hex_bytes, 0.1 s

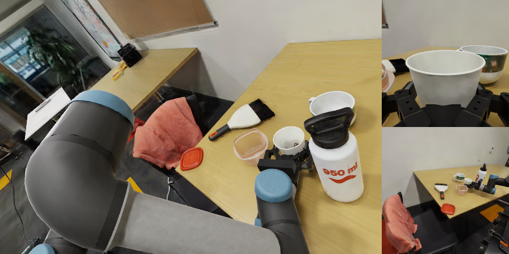R 16 594 496, 45 11 88, 89 1 -46, 76. Camera 655, -34 56 76, 86 51 0

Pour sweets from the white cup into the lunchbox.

84C7FF7F78008008001C4
